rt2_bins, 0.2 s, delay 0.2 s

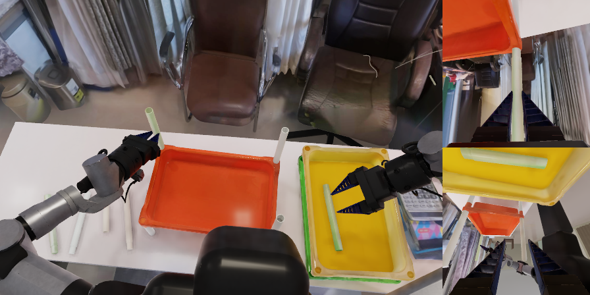R 344 -290 317, -16 63 -76, -97 -24 0, 51. L 562 280 263, 81 -23 -55, 28 96 0, 21. Camera 7 2 1204, 48 5 -87, 8 -100 -1

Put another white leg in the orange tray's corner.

0 128 128 128 128 128 128 127 128 128 124 128 128 128 255
